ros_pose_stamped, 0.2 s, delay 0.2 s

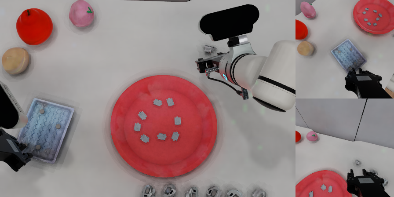R 479 -99 75, 53 11 -84, 29 -96 5, 40. L 269 302 46, 14 -16 -98, -77 -64 0, 19. Camera 109 38 780, 36 1 -93, 2 -100 0
right_pose: {position: {x: 0.4792, y: -0.0990, z: 0.0750}, orientation: {x: -0.948, y: -0.149, z: -0.280, w: 0.016}}
right_gripper: {position: 0.0403}
left_pose: {position: {x: 0.2689, y: 0.3021, z: 0.0462}, orientation: {x: 0.900, y: -0.423, z: 0.095, w: 0.043}}
left_gripper: {position: 0.0194}

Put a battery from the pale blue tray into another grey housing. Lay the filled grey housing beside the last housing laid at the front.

right_pose: {position: {x: 0.4996, y: -0.1032, z: 0.0665}, orientation: {x: -0.952, y: -0.059, z: -0.301, w: 0.001}}
right_gripper: {position: 0.0401}
left_pose: {position: {x: 0.2690, y: 0.3020, z: 0.0462}, orientation: {x: 0.900, y: -0.423, z: 0.096, w: 0.043}}
left_gripper: {position: 0.0197}
